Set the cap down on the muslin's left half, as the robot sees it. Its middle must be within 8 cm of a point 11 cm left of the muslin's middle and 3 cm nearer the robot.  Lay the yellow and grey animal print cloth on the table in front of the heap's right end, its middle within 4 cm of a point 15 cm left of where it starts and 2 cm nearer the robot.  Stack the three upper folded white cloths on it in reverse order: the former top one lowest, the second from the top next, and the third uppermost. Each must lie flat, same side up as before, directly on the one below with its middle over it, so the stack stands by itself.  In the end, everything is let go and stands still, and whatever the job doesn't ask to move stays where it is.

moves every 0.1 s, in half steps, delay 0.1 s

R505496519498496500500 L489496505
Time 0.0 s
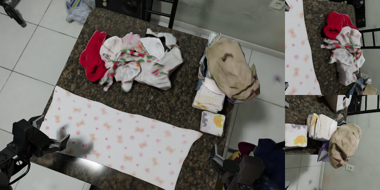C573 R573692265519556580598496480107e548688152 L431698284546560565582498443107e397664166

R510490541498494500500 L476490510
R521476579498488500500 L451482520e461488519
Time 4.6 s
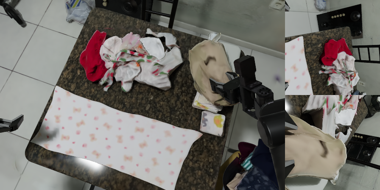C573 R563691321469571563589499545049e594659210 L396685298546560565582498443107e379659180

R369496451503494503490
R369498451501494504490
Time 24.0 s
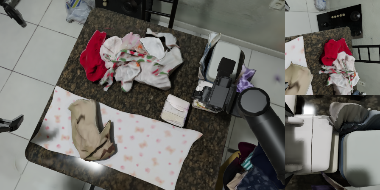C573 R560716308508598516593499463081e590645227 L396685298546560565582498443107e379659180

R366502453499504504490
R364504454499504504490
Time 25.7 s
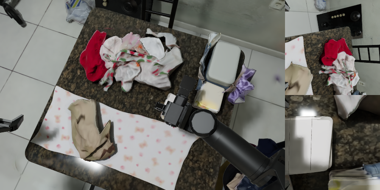C573 R531727298508598516591500458107e583653228 L396685298546560565582498443107e379659180

hold
R507480503
R514462505
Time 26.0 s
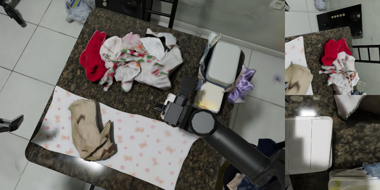C573 R531727298508598516591500458107e584653228 L396685298546560565582498443107e379659180

R553456525504496499500
R585460538508494498500
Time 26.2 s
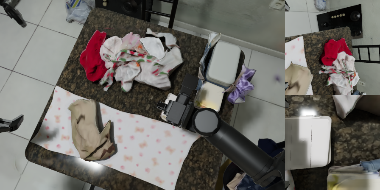C573 R534722299507598516592500460107e586650228 L396685298546560565582498443107e379659180

R616474549507498496495
R619484550507496496495e528456496
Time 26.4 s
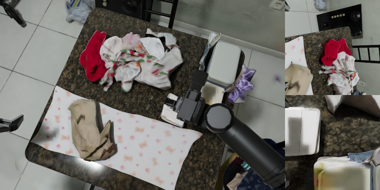C573 R542720302507598518592501461107e589647227 L396685298546560565582498443107e379659180

R611492546507498494490
R599498538507498494492
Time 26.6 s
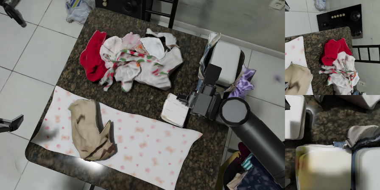C573 R556718308508597522593501463101e592642227 L396685298546560565582498443107e379659180

R570502527505498497492
R554502518
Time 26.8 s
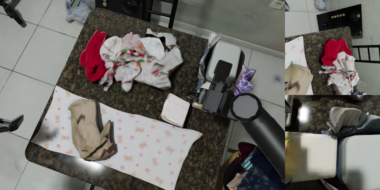C573 R562719310508597524593501464096e592641227 L396685298546560565582498443107e379659180

R525500509
R511500504
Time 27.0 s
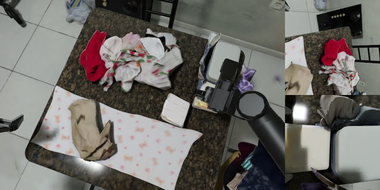C573 R566719312509597524593500464093e593640227 L396685298546560565582498443107e379659180

hold
hold
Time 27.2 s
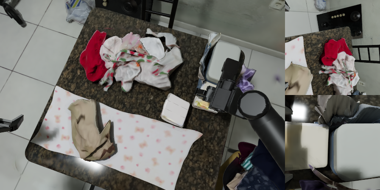C573 R567719312509597524593500464093e593640227 L396685298546560565582498443107e379659180

R503520503
R505538505500498498500
R503548503
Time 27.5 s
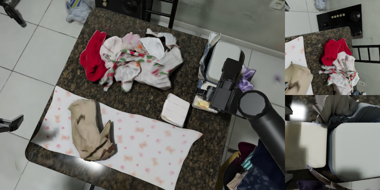C573 R568721313509596525593500464093e592640227 L396685298546560565582498443107e379659180

R502548501498496500500
R502528500500498500479
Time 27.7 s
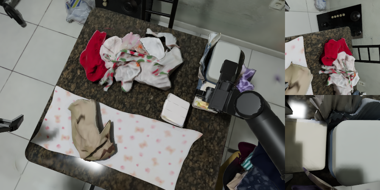C573 R568725313509596525594500465093e591641228 L396685298546560565582498443107e379659180

R501510498500500498479
R498502500500500500485
